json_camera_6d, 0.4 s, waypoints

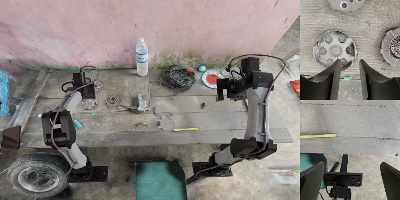R 380 -8 818, -4 12 99, 100 -4 5, 87. L -376 -31 1047, -7 -12 99, 100 -6 7, 30. Camera 977, 1 -54 -84
{"right": {"position": [0.380, -0.008, 0.818], "rotation": [-0.042, -0.993, 0.114, 0.998, -0.037, 0.047], "gripper": 0.087}, "left": {"position": [-0.376, -0.031, 1.047], "rotation": [-0.053, -0.991, -0.126, 0.996, -0.062, 0.067], "gripper": 0.030}}

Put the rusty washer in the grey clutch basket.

{"right": {"position": [0.380, -0.008, 0.818], "rotation": [-0.042, -0.993, 0.114, 0.998, -0.037, 0.047], "gripper": 0.087}, "left": {"position": [-0.249, -0.008, 1.019], "rotation": [-0.073, -0.987, -0.143, 0.994, -0.085, 0.076], "gripper": 0.036}}
